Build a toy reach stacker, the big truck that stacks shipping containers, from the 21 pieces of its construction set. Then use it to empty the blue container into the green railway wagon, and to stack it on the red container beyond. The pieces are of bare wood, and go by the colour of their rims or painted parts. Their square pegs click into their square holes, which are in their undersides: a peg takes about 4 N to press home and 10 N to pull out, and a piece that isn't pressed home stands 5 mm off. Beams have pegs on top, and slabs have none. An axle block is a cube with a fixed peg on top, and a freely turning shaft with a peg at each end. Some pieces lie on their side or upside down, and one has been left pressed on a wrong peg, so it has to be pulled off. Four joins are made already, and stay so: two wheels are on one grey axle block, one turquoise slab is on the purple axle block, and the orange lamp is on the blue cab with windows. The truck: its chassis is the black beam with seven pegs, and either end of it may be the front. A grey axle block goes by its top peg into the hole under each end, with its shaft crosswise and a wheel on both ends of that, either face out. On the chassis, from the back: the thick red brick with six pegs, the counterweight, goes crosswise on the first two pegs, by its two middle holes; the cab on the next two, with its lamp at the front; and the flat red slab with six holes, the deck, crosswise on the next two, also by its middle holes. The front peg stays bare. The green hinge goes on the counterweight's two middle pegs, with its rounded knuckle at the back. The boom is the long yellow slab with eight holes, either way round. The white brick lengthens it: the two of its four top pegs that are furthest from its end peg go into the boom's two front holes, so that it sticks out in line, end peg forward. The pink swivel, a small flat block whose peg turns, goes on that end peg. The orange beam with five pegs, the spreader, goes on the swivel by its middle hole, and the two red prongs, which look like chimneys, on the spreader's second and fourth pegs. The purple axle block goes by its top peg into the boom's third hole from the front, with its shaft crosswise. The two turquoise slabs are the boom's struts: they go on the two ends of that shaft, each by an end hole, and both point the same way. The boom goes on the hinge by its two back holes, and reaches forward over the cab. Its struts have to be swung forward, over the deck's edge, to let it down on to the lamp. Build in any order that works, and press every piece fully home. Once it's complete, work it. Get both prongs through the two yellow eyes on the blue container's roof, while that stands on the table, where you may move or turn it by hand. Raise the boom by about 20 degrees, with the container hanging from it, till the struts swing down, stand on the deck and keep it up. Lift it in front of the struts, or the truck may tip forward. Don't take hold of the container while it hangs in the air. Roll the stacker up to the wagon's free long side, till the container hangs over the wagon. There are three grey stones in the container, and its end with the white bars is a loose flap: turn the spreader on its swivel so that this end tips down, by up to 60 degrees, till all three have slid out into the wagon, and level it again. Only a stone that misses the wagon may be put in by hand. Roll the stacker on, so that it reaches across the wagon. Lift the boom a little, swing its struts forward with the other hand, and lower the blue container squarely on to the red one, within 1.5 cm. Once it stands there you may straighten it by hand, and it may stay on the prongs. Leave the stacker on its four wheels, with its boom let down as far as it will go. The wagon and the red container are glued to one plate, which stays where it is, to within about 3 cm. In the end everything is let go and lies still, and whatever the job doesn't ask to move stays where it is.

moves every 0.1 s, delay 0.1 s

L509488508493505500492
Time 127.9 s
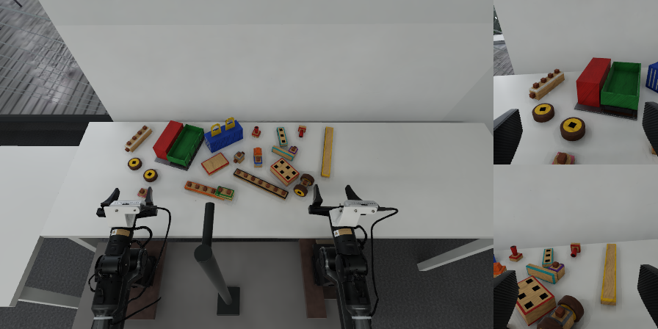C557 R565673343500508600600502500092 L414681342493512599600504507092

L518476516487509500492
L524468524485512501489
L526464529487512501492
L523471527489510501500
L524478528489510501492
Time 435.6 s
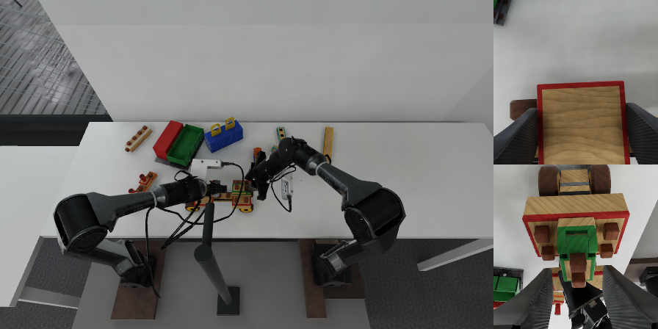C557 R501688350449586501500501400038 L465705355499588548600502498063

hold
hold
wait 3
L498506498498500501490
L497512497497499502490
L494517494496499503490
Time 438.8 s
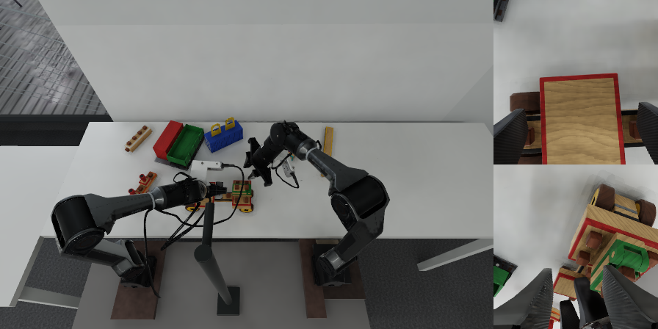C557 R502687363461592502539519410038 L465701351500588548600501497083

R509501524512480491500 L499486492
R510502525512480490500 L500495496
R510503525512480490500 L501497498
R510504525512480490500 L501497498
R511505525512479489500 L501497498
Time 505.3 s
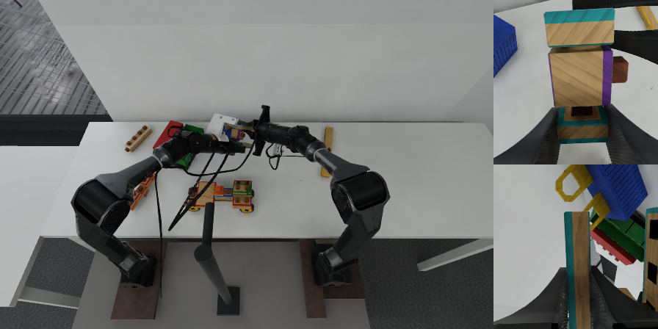C557 R498672399432545558484568428015 L492680382551571549584472453031

L500498500
L500497500
L500498500
L501498500
L501498500
L501498500
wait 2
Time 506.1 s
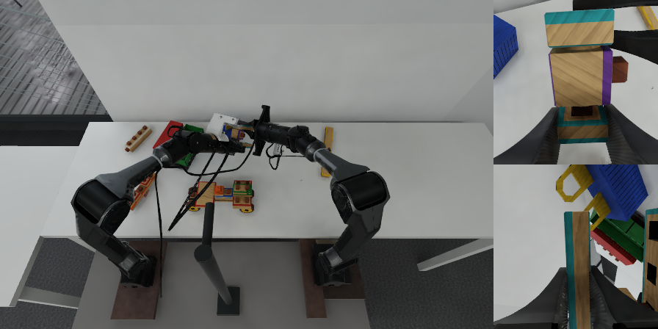C557 R498672400432545558484568428015 L492679383551570549584473453031

hold
L500502498
L500502498
R499502498 L500498502500500500490
R498505497499499500490 L501494506501500499490
R496508495498498499490 L501488508503499498490
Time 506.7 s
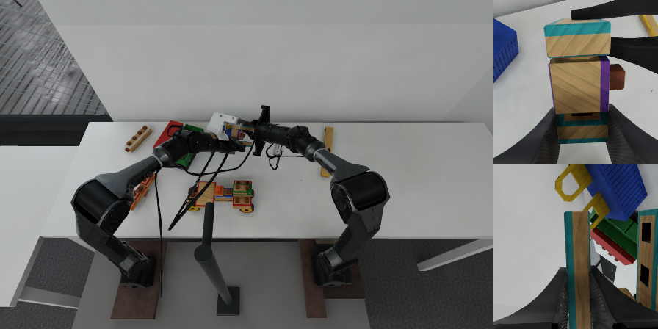C557 R498672399432545558484568429015 L492679383551570550584473453031

R494511493497497498490 L501483511505499497490
R493514491497496498490 L501480513506498496490
R491516489497495498490 L500476514507497495490
R492515489497494497490 L501477513507498495490
R492515490497495497490 L501479512506498496490
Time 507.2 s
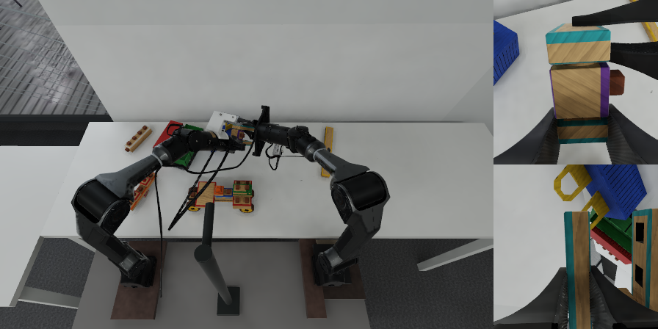C557 R498672399432545557484568428015 L492678384551570550584472453031

R493515490497495498490 L501479512506498496490
R493514491497495498490 L502479512507498496490
R496508495499497499490 L502487508504499497490
R499504498500499499490 L502493505502500498490
R499502499 L502496504
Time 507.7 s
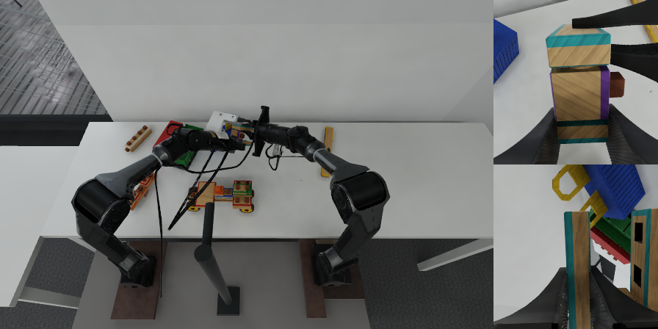C557 R497672399432546557485568428015 L492678383551570549584472454031

R501500501500500500490 L502500502501501500490
R502497502501501501490 L502503500500501501490
R503496504 L501505499499501501490
R504494505501502501490 L501508498498501502490
R505493505501503501490 L501509497498501502490
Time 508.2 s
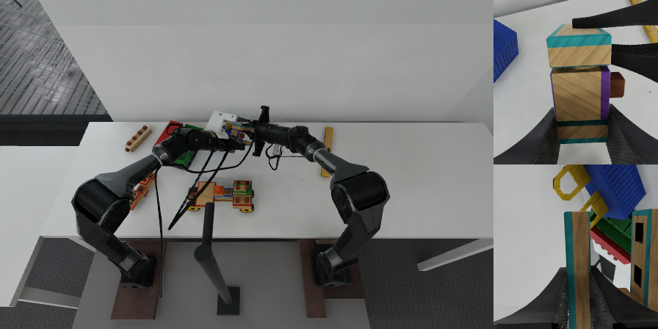C557 R498672399432546557485568428015 L492678384551570549584471454031

R505494505501503501490 L501509497498501502490
R505494505501503501490 L501509497498501502490
R503496504501502501490 L501506499
R502498502500501501490 L501504500499501501490
R502499502 L501502501500500500490
R502499502 L501502500
R502498502 L501503500
R502498501 L501503500
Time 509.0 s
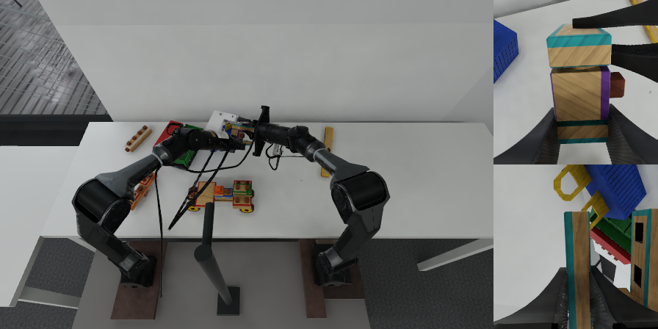C557 R498672399432545557485568428015 L492678384551570549584472454031

R502499501 L501503500
R502499502 L501503500
R501499501 L501503500
R501499501 L501503500
L501503500
L501503500
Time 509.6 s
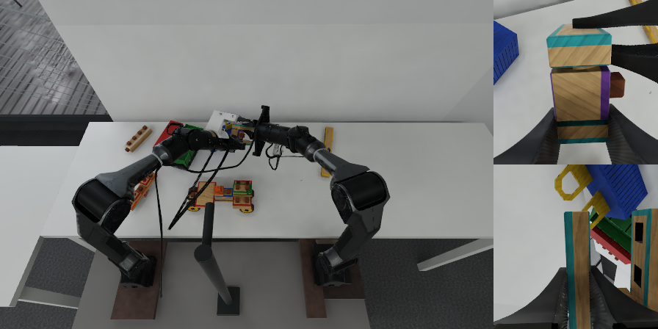C557 R498672399432545558484568428015 L493678384551570550584472453031

L500503499
L500502499
L500502500
L500502499
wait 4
L500501500499500501521
L500501500499501501521
L500501499500501501517
R500498501 L499503499
R500498501 L499504498
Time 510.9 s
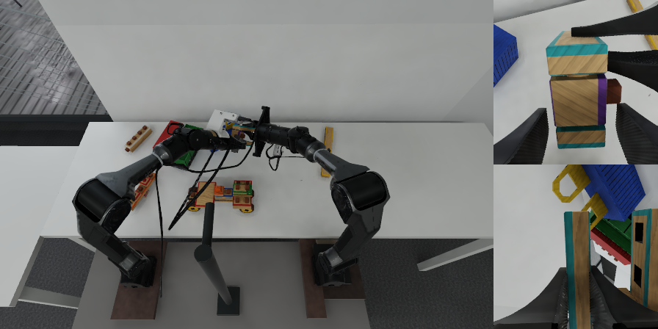C557 R498672399432546558484567428015 L493677384552569550584472453051

R500497501 L499504498
R500498501 L499504498
R500498501 L495498494
R500498501 L491492491499500500500
R500498501 L483483484
L477474479
L479483480493495498500
L484497483487490496500
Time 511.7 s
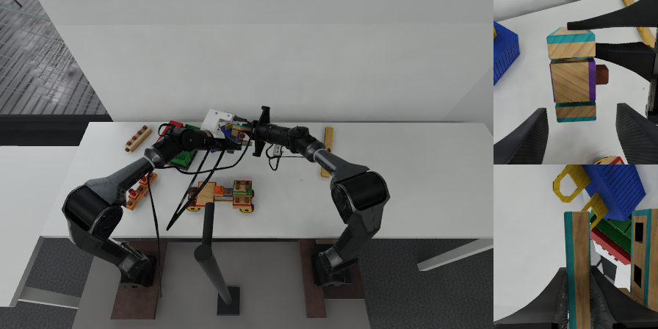C557 R498672399432545558484567428015 L489670379552569550583471453051

L487509486482486494500
L489513487480485494500
L489512487480485494500
L489511487480485494500
L489511486480485493500
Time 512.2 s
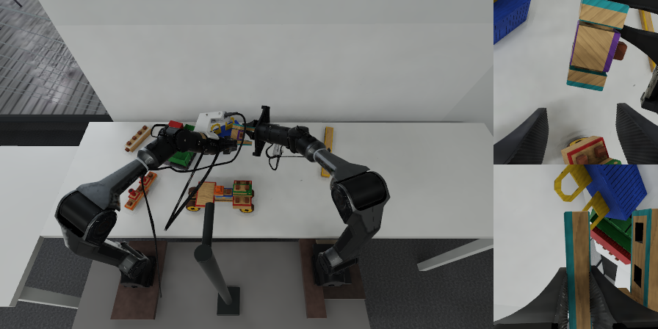C557 R498672399432545558484567428015 L486674374549576543587456479051

L489512486480485493500
L490512485479485493500
L491512484479485493500
L491512483478485493500
L491513483478485492500
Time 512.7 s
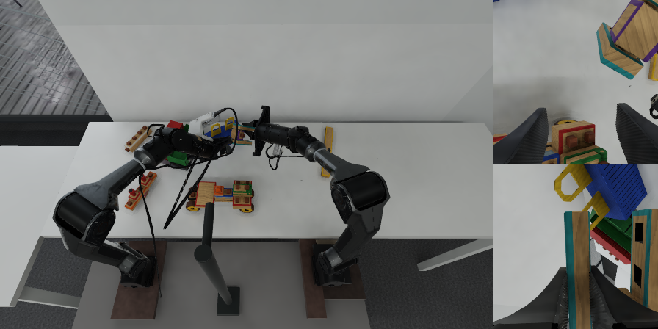C557 R498672399432545558484567428015 L482677370548581534584446509051

L491513483478485492500
L492513482478486492500
L492513481477486493500
L493513480477486493500
L493513480476486492500
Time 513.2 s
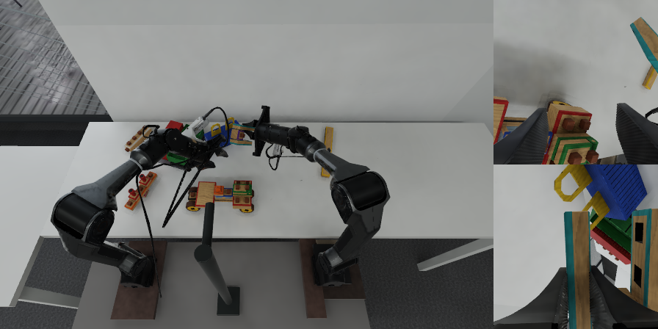C557 R498672399432545558484567428015 L480680367550583525573444539051

L493514479476486492500
L493513478476486492505
L494513478475486492505
L494513477475486491500
L495513477475487491500
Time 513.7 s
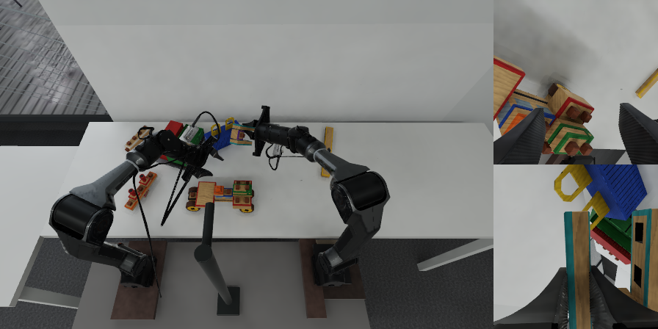C557 R498672399432545558484568428015 L477684363554583517556450566055

L495513476474487491500
L496512475474487490500
L497512474473487490500
L497511473473487490500
L498510473473488489500
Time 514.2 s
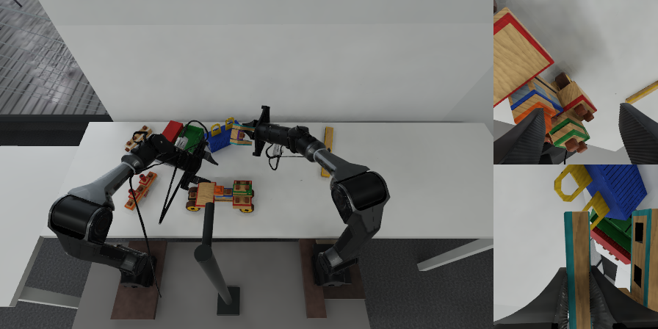C557 R498672399432545558484567428015 L473688360559580511535463586055

L498510472473488489500
L500509473474489489500
L501507474476491489500
L502505474478493490500
L503504475478494490500
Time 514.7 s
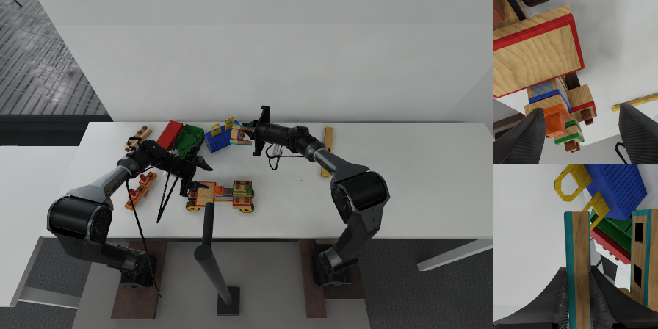C557 R498672399432545558484567428015 L470691357564576507515479597055

L504504474478494490500
L504503474478494489500
L505502475480496490500
L507500477484499491500
L508498479486501492500
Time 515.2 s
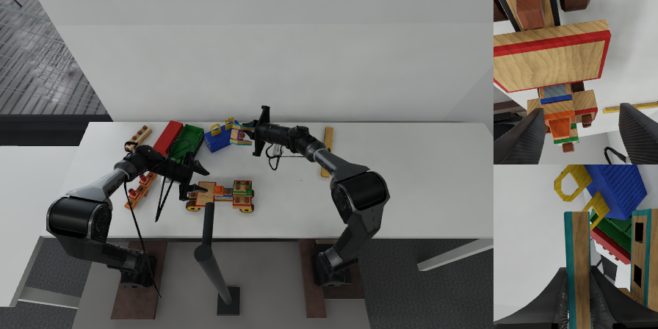C557 R498672399432545558484567428015 L469693355567574505503490599055

L508497479488502492500
L508497480488503493500
L508497479488503493500
L508497481490503494500
L506499485492503495500
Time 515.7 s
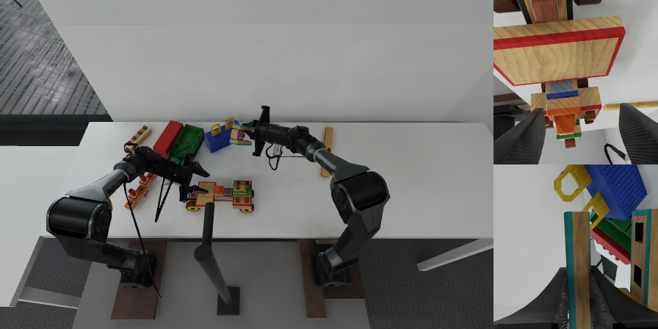C557 R498672399432545558484567428015 L470693353570571502502495600055

L504499489494503497500
L502500493496502498500
L501500496
hold
hold
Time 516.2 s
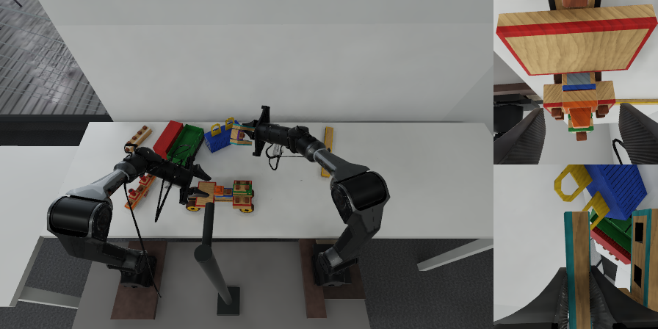C557 R498672399432545558484567428015 L471692350572569497504500600055

hold
hold
L510511500
L520522500
L519521501
L518521503
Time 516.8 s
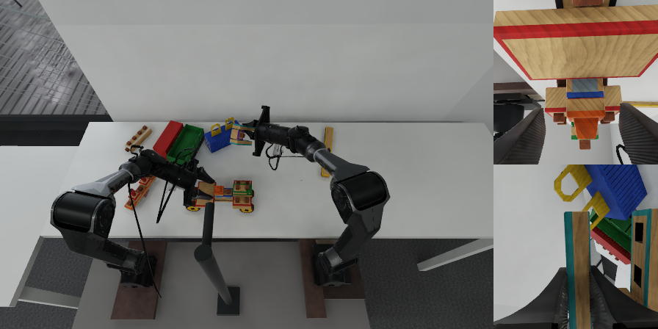C557 R498672399432545558484567428015 L475697349573568495504503600055

L519520504
L516517503
L512512502
L506506502
L503503501
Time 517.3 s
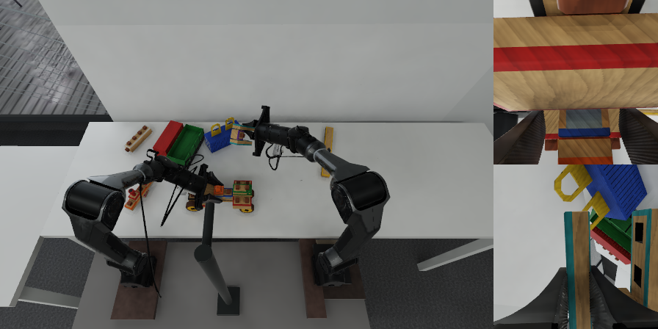C557 R498672399432545558484568428015 L481703350573568496503503600055

hold
hold
hold
hold
L500500500502501501460
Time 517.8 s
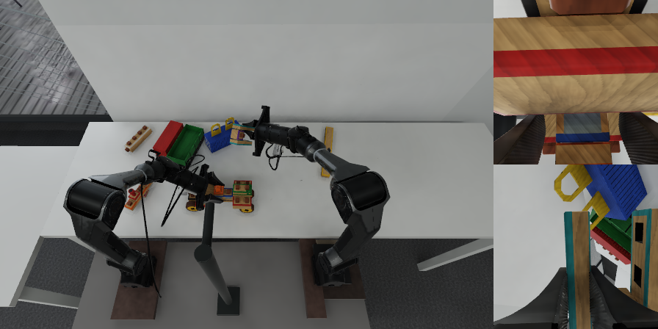C557 R498672399432545558484567428015 L481703350573569496503502600055

L500499500501501500460
L499499500501501500460
L499499500501500500470
L499499500501500500470
L499499500500500500470
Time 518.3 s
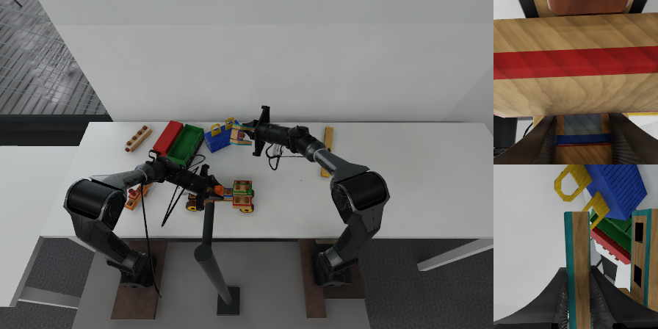C557 R498672399432545558484567428015 L481704350572569496504501600031

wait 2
R513495495502501498490 L503489502
R526489490504502496490 L506479504
R532487487505502496490 L508474506
R536486487505502496490 L522476513
R536487487505503496490 L534478519501500497490
R536488486505503495490 L541482522501499496490
